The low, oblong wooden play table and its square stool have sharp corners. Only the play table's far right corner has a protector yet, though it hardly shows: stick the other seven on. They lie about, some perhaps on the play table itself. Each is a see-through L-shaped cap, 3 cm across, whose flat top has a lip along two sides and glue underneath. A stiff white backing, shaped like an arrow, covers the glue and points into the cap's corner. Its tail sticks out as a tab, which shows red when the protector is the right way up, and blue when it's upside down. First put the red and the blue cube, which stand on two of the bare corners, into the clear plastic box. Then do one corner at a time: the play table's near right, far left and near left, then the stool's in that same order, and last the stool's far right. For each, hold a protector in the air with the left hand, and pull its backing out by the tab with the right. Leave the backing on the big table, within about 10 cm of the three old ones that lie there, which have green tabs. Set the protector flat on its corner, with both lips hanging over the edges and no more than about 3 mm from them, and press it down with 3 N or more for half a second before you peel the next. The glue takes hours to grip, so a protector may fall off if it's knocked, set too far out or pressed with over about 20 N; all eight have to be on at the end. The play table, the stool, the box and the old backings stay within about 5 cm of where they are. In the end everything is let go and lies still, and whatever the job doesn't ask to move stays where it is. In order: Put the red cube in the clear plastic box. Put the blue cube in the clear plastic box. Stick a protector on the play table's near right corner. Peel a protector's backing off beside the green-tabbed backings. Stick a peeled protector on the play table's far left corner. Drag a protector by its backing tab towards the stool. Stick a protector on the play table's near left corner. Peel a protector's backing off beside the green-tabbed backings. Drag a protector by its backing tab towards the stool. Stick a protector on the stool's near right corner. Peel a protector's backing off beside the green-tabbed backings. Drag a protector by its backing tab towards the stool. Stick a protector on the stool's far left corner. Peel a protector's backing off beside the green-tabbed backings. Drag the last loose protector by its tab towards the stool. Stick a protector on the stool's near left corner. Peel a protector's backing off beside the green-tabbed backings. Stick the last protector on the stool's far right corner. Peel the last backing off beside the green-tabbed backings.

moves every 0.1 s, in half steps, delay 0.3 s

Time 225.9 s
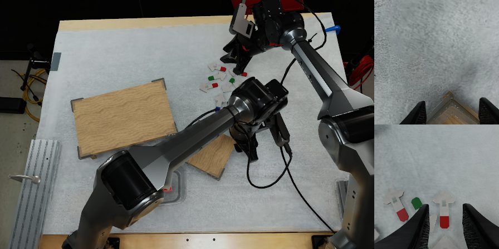C569 R522689374438576518528500596029 L529695314501600500530500405044

L491506499
L492508498
L493512496
L491522492494502506490
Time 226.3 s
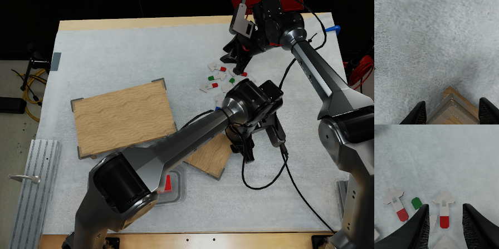C569 R522689374438576518528500596029 L528695314502600501531500405044

L489532491493502508490
L487536490492502509490
L486540489491502511490
L484542488490502513490
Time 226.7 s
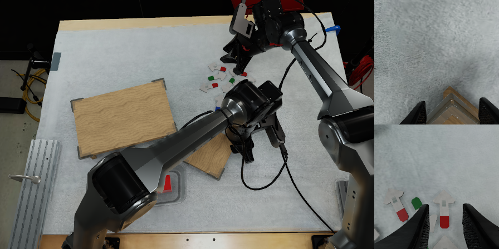C569 R522689374438576518528500596029 L528695313502600501531501405044

L484546488487502513490
L483552485487502513490
L481556484486502515490
L480554486488502516490
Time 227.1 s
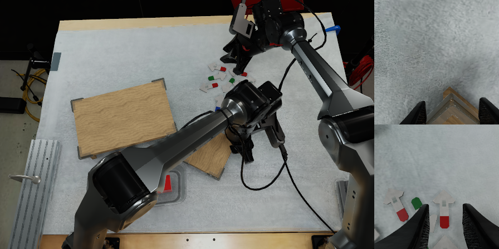C569 R522689374438576518528500596029 L527696313502600501531500405044

L480554486489502514490
L480554486489502514490
L481554484487502513490
L481554484487502513490
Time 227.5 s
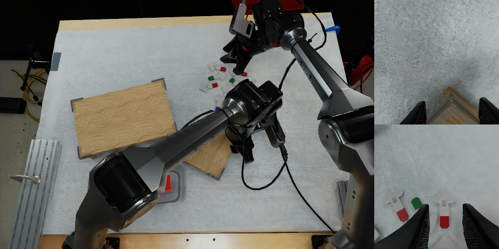C569 R522689374438576518528500596029 L527696313501600501531500405044

L481554484487502513490
L480554486489502514490
L480554486489502514490
L480554486489502514490
L481554484487502513490
L481554484487502513490
L481554484489502514490
L488522493496502507517
L496490500500502500517
L495488497500502500515
L498482499
L480454483
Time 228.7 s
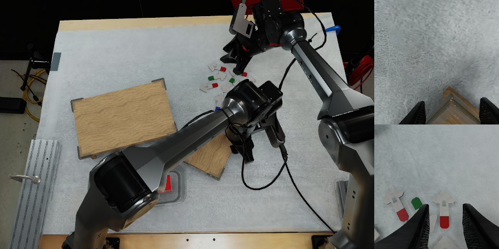C569 R522689374438576518528500596029 L527696313501600500531500405051

L461430468
L443436450
L434454442
L434478442495504504500
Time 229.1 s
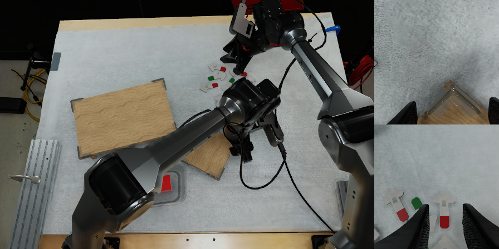C569 R522689374438576518528500596029 L525692313502600501531501405060

L435488441495504504500
L435488441496504502500
L437486442
L438486445
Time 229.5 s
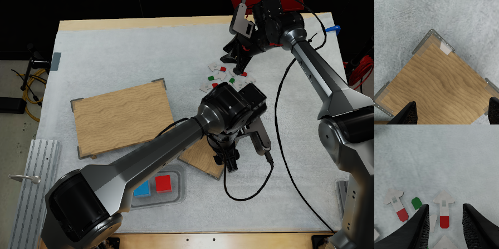C569 R522689374438576518528500596029 L515683305501600501531500405060

L438486445
L446488450
L451490453499506502500
L456492456499506502500
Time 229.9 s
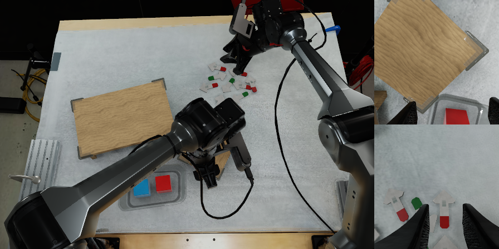C569 R522689374438576518528500596029 L503681295501600500531500405060

L461494460498506503500
L466494464498506503500
L470496468498506503500
L474496473498504503500
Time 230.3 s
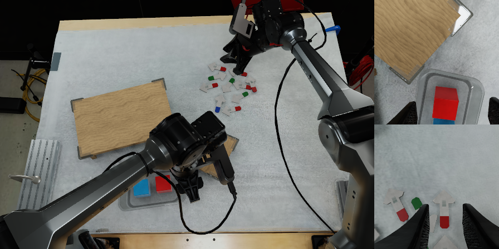C569 R522689374438576518528500596029 L495678289502600501531501405060

L479498476496504502500
L483498478496504502500
L484500479498504503500
L483500481497504505500
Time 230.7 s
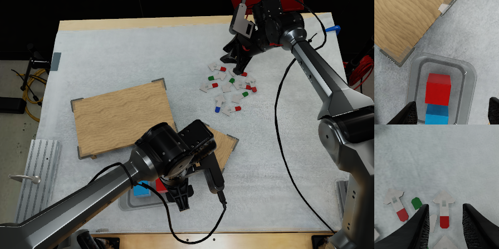C569 R522689374438576518528500596029 L491677285502600501531501405060

L483500481497504505500
L487500483495504504500
L492500486496504502500
L494502490498504503500
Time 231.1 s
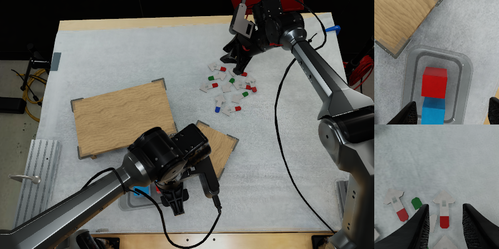C569 R522689374438576518528500596029 L488676283502600501530501405060

L496502491
L498502492498504503500
L498502492496504502500
L499502495
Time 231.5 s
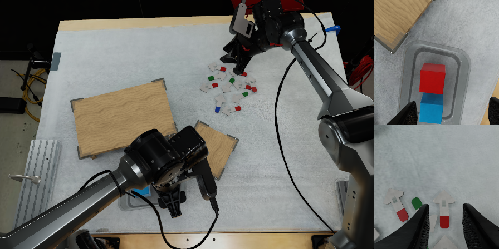C569 R522689374438576518528500596029 L487676282502600501530501405060

L498502496
hold
hold
hold
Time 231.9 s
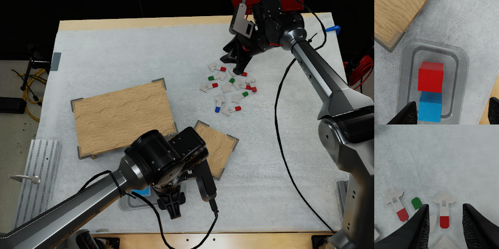C569 R522689374438576518528500596029 L487676281501600500529500404060

hold
hold
hold
hold
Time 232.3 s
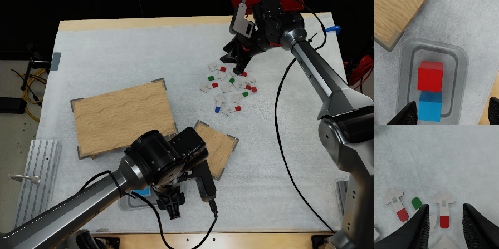C569 R522689374438576518528500596029 L487676281501600500529500404060

hold
hold
hold
hold
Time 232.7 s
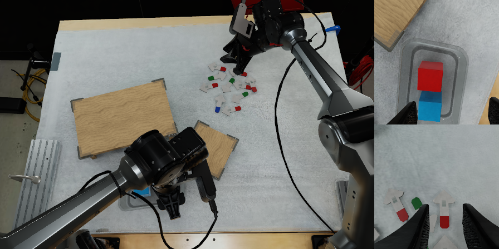C569 R522689374438576518528500596029 L487676281501600500529500404060

hold
hold
hold
hold
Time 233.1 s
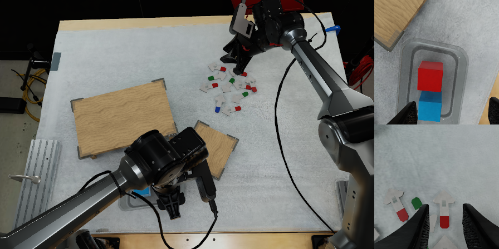C569 R522689374438576518528500596029 L487676281501600500529500404060

done
